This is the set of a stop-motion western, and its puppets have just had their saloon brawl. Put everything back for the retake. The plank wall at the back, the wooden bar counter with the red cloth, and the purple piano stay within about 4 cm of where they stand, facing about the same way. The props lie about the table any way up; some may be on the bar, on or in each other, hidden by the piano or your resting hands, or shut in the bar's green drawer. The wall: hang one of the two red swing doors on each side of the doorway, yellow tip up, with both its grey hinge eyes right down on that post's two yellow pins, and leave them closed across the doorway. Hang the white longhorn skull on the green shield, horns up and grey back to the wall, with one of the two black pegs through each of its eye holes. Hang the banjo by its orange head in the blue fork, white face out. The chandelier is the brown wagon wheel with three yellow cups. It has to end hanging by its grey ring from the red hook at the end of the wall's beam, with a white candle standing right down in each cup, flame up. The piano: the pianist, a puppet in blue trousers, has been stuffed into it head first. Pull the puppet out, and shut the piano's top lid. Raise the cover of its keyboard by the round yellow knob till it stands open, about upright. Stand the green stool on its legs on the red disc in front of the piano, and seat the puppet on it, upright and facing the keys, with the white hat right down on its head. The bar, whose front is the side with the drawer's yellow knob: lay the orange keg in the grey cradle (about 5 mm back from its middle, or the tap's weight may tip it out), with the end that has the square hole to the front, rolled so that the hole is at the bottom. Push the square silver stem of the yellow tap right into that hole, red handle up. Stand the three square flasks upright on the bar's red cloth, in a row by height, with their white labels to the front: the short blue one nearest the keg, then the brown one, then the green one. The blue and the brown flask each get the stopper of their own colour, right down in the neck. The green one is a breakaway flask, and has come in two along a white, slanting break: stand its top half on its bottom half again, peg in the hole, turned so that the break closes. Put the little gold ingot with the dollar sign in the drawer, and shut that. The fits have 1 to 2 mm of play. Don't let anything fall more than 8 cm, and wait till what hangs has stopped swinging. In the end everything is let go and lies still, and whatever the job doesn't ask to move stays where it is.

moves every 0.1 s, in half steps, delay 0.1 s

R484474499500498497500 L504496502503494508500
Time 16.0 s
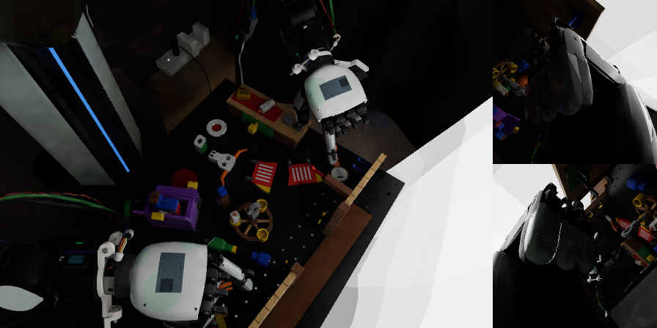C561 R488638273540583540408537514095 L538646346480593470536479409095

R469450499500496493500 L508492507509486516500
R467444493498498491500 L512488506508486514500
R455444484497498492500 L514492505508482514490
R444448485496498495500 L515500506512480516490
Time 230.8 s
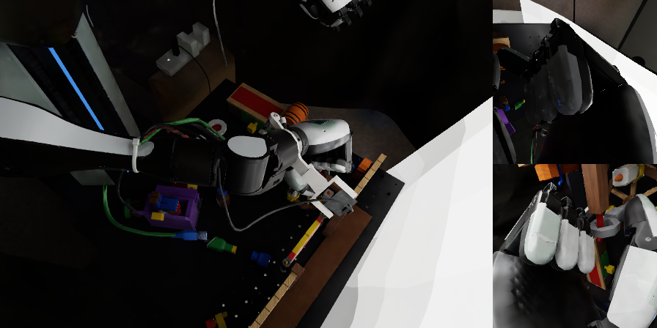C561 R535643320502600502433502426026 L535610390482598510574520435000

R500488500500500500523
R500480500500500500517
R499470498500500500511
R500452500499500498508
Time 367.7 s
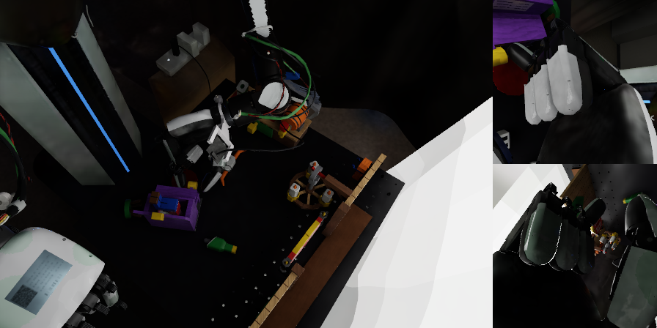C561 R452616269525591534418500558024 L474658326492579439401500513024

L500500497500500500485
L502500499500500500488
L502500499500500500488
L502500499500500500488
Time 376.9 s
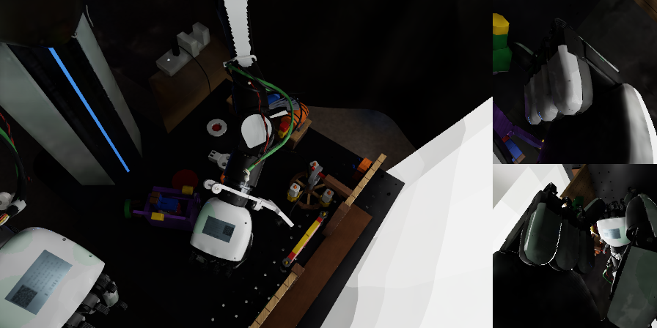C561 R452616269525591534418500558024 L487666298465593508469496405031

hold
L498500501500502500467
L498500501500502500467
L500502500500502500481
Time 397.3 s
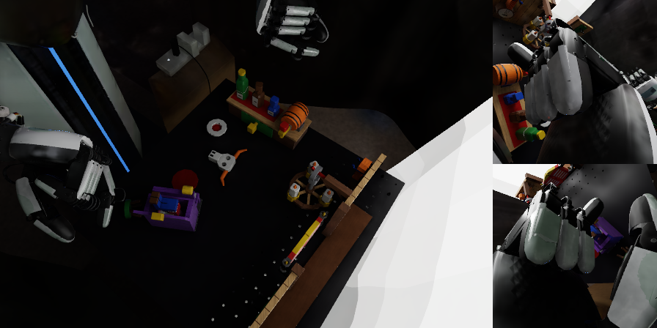C561 R445619292523586455409502458032 L534616379564568464459490409029

R486526525484468515506
R489526526485466514507
R488528524488468514506
R487530522490468513507
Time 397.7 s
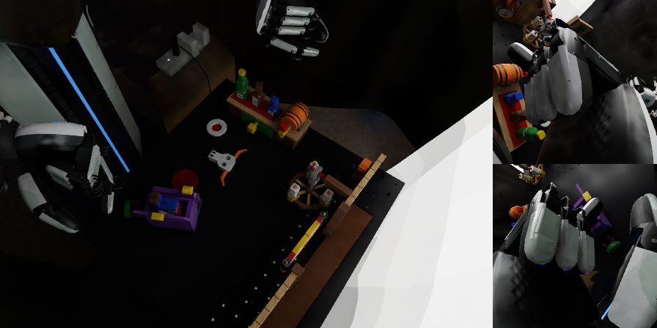C561 R443623297526584452420491441034 L534616379564568464459490409029

R490530523491466512507
R488534524494464512508
R489532526496462511507
R489534526500462510507
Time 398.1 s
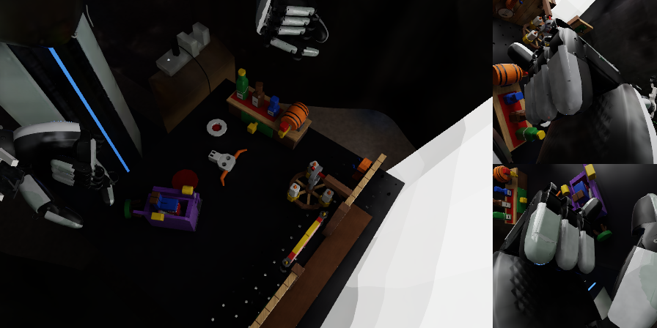C561 R442628301532582452437481425036 L534616379564568464459490409029

R491534524502462509507
R491538524503462508507
R494538525506462505507
R492542526511464504508
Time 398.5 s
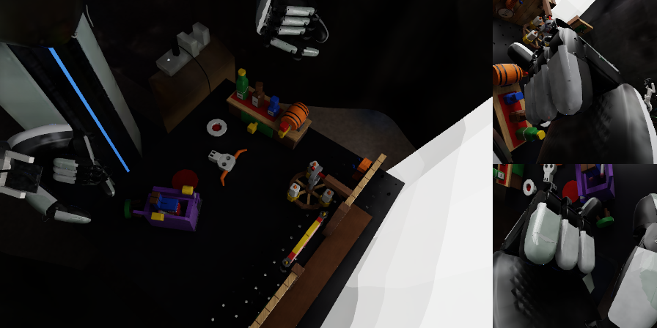C561 R440633306540583462460478411039 L534616379564568464459490409029

R494544525512464503507
R493548528515464504506
R496550528517464500506
R499554528519466498505
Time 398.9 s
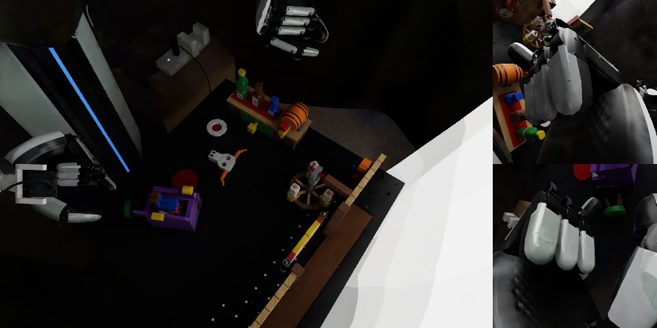C561 R439640310547585478483484403041 L534616379564568464459490409029

R498558527518468501505
R501544522516478501505
R505536516513486500505
R504532512510490500505
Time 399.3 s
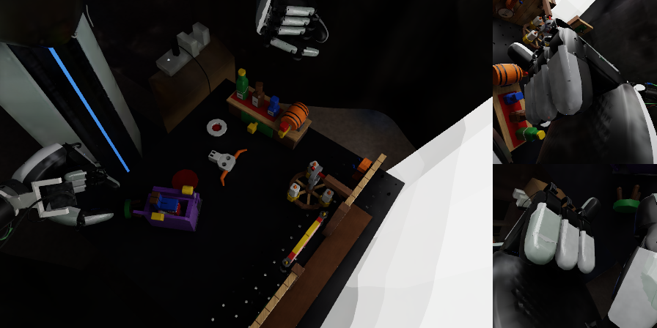C561 R439648314550586495501494400041 L534616379564568464459490409029

R503530508506492501505
R502526509506494501505
R503520508506494501500
R502518506506496501500
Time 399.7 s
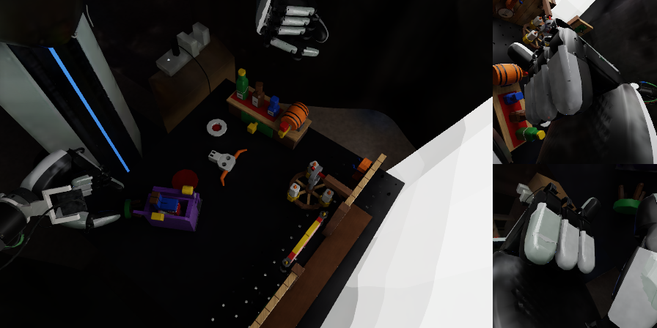C561 R439653315550586500505497400042 L534616379564568464459490409029

R502518506504496499500
R502518506503496500500
R501514504
R500508503
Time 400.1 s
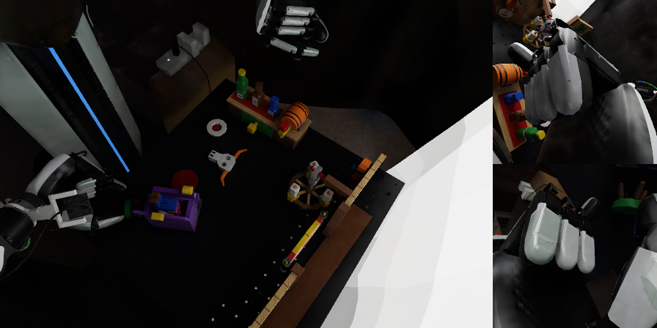C561 R440656315550586503508499400042 L534616379564568464459490409029

hold
hold
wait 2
R507512500502498499500
R513520498502496499500
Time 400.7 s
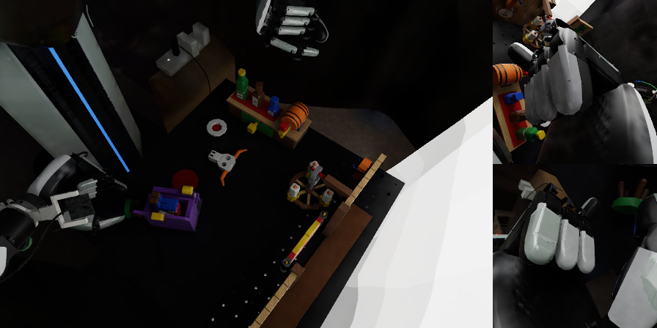C561 R440657316550586504508500400042 L534616379564568464459490409029

R514522499
R513520500
R508518501
R506518501
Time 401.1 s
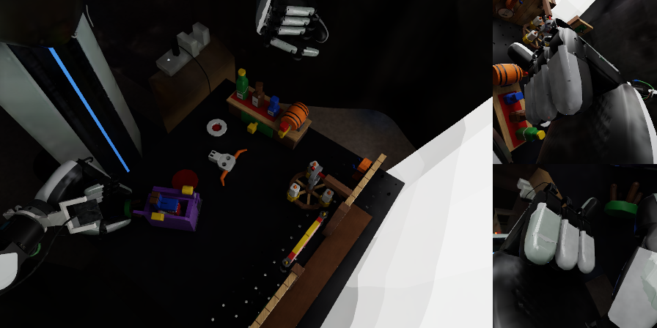C561 R442661315550586505510500400042 L534616379564568464459490409029

R504518499
R503514500500502500500
R503512500
R501512502
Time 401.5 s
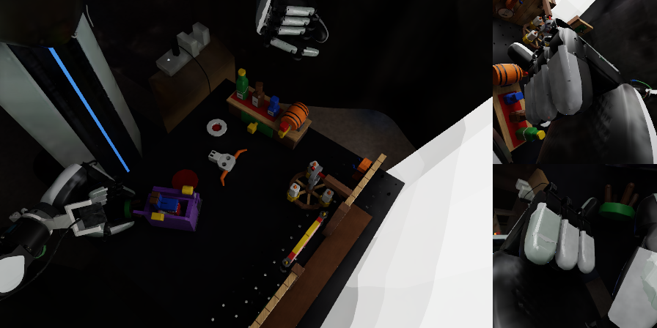C561 R442663315551586505509501400042 L534616379564568464459490409029

R501510502
R503506500
hold
hold
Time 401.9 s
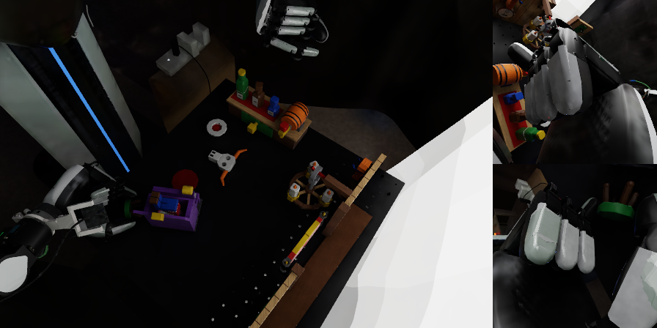C561 R443664315551586505509501400042 L534616379564568464459490409029

hold
R500500500499500498460
R500500500500500500460
R500500500500500500471
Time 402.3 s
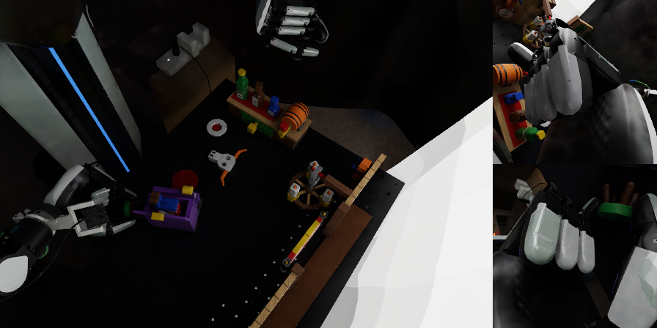C561 R443664315551586505509500400034 L534616379564568464459490409029

R500500500500500500471
R500500500500500500471
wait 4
R498478501
R498456501
R499462498
R502476496
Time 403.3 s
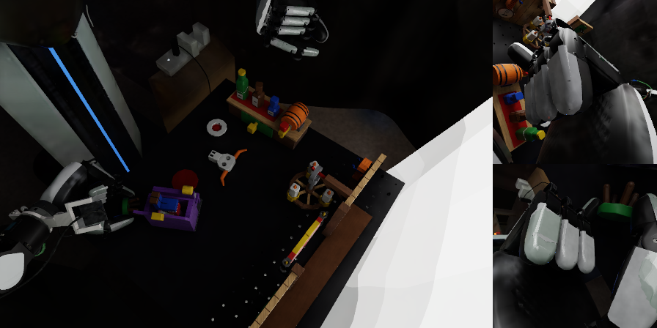C561 R442661315550586505510500400034 L534616379564568464459490409029

R500492497
hold
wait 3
R507454500502504506490
R514410499506508511490
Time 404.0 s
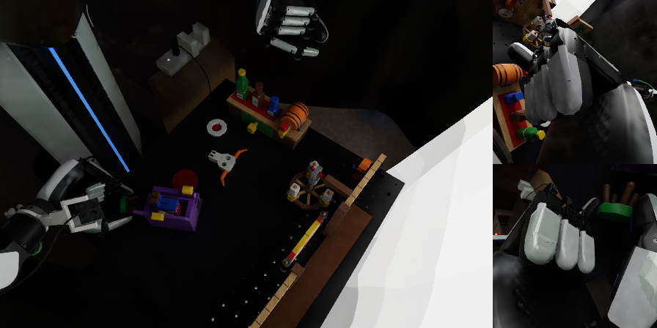C561 R442659315548587505509501400034 L534616379564568464459490409029

R532390496507512510490
R537400492508516511490
R540422490507518510490
R540436493506518508490
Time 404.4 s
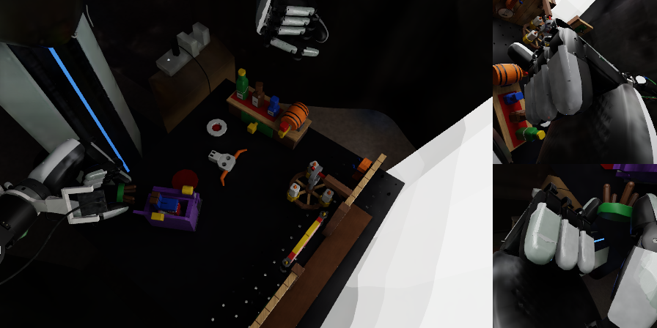C561 R446644315536593507499508400034 L534616379564568464459490409029

R542446496507518512490
R547446499511520514490
R556448501514522515490
R558452501515522516490
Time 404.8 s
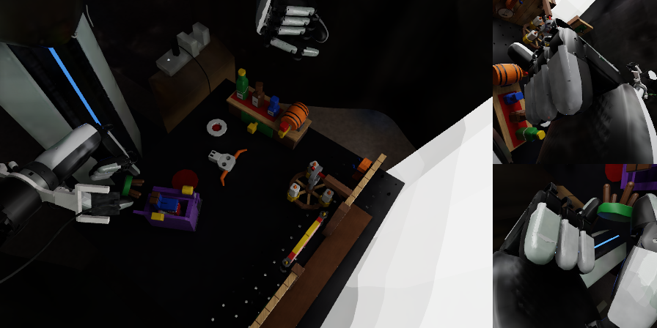C561 R453634315520597511481515403034 L534616379564568464459490409029

R560460503513520518490
R562466503513520518490
R561474504514522519490
R561478504516522521490
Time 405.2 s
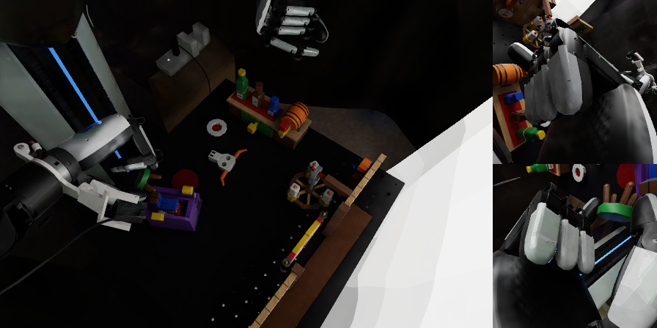C561 R461629315507598518464519409034 L534616379564568464459490409029

R559486505514520522490
R559490505514520522490
R559496505514522522490
R559500505515522524490
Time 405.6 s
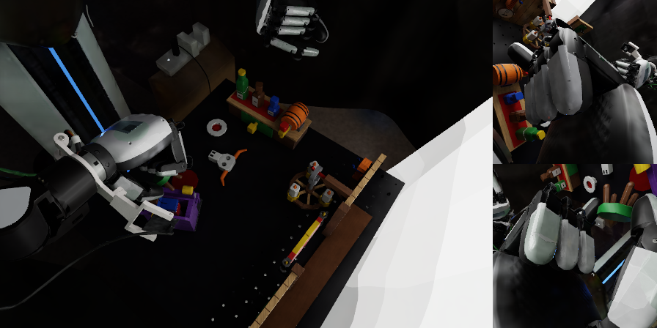C561 R470627315493596529446521418034 L534616379564568464459490409029

R558510507514520525490
R558516507514520525490
R556522508515522526490
R556526508515522526490
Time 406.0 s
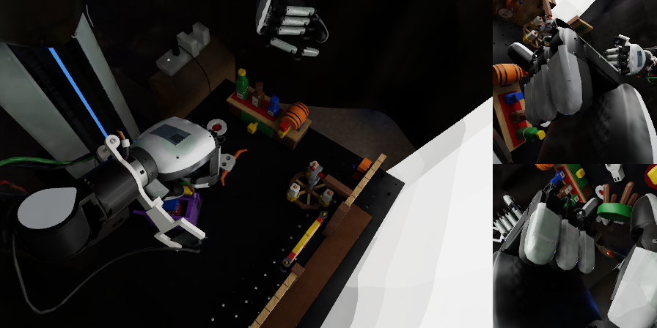C561 R479629315482589541430518430034 L534616379564568464459490409029

R555534506515520526490
R553540507515520526490
R553550507515522526490
R554558509515522526490
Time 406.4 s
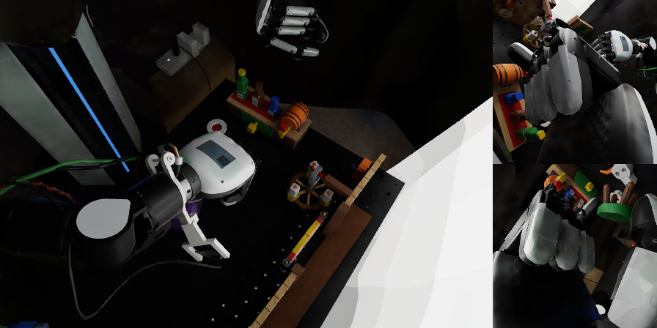C561 R488635315474580554418511444034 L534616379564568464459490409029

R547570509512520526490
R542572509510516523490
R533566510509512518490
R523542510506506511490
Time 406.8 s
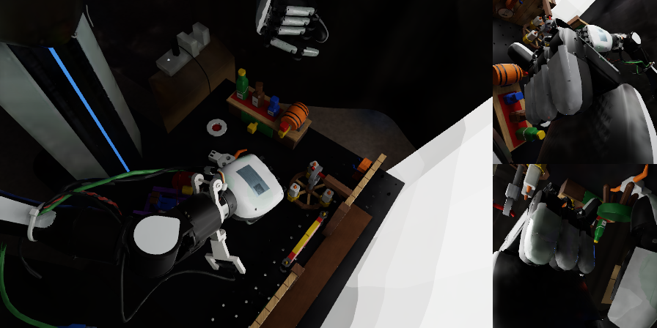C561 R496646315470570564410501457034 L534616379564568464459490409029

R513536510505502506490
R506536508504502505490
R505536504
R502534503501500504490
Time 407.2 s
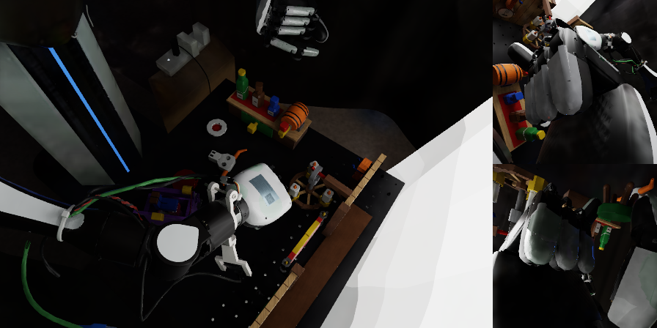C561 R499653316469567567409499459034 L534616379564568464459490409029

R502526503
R504522505502502503490
R502518503
R501518502
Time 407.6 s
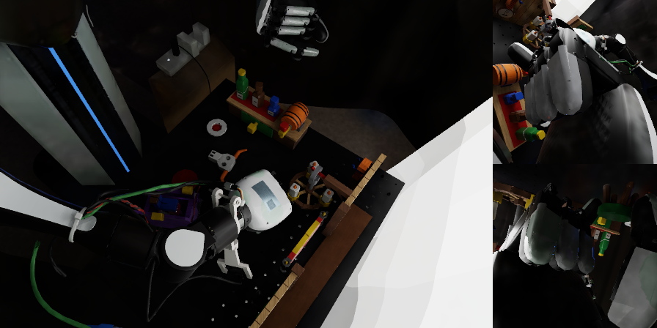C561 R499657317469566568408498460034 L534616379564568464459490409029

R503518500
R501516502
R501510502
R500504503
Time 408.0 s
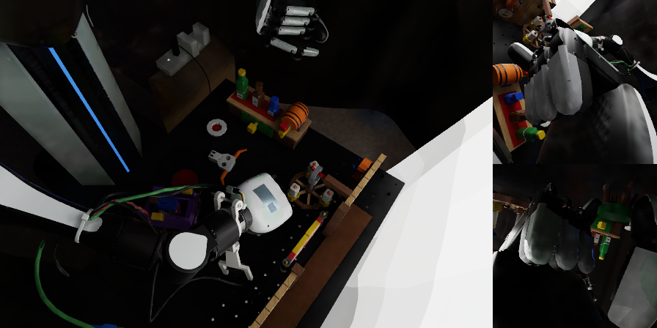C561 R500660317469566568408497460034 L534616379564568464459490409030

hold
hold
R500508500502500503490
R500514500
R498516501502500503490
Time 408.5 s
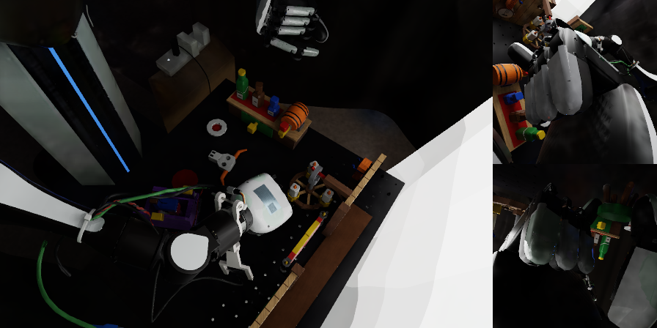C561 R500661317468565569408497460034 L534616379564568464459490409030

R497516502
R498516501502500503490
R498512501
R500506503
